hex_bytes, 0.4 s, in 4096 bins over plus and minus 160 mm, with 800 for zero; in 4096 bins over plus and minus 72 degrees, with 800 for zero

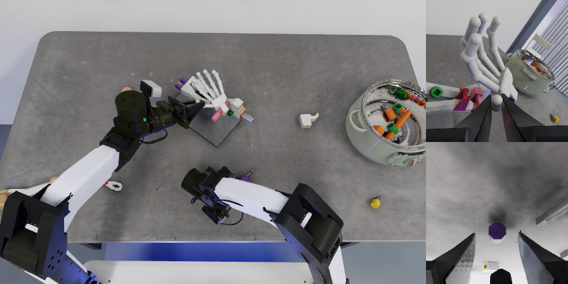R 100 903 301, 44 77 47, -72 -1 69, 40. L -20 687 430, 85 20 49, 52 -51 -69, 9. Camera 928, 2 90 43, 100 -2 0

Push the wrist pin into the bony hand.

7F880987280480780298B800800800800800800FFF
